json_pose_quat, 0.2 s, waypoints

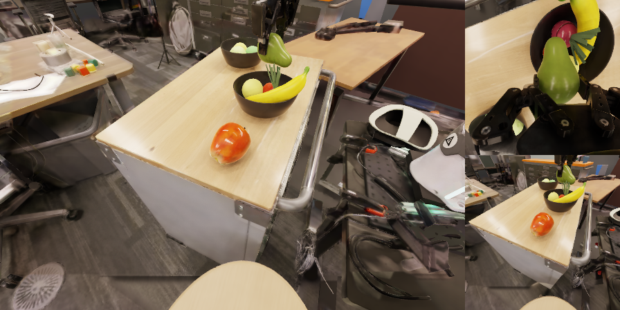R 496 -39 140, 2 -1 -100, 36 93 0, 59. Camera 378 466 310, 27 -61 -75, -92 -40 -1
{"arm": {"position": [0.496, -0.039, 0.140], "rotation": [0.010, 0.181, 0.984, -0.002], "gripper": 0.059}}

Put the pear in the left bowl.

{"arm": {"position": [0.493, -0.039, 0.143], "rotation": [0.000, 0.179, 0.984, 0.002], "gripper": 0.019}}
